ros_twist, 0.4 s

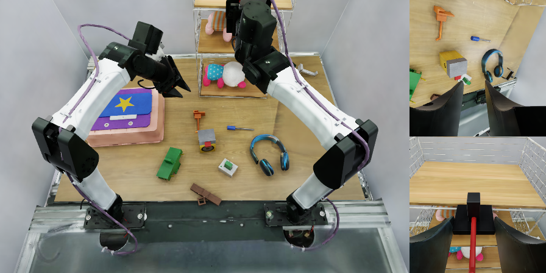R 460 -130 441, 99 -9 7, -9 -100 4, 56. L 344 60 256, 39 -46 -80, 23 -79 57, 29. Camera -167 -19 861, 49 2 -87, -1 -100 -2

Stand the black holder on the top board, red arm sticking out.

right_twist: {linear: {x: 0.022, y: -0.004, z: 0.015}, angular: {x: 0.03, y: -0.01, z: -0.01}}
right_gripper: {position: 0.015}
left_twist: {linear: {x: 0.000, y: 0.000, z: 0.000}, angular: {x: 0.00, y: 0.00, z: 0.00}}
left_gripper: {position: 0.029}
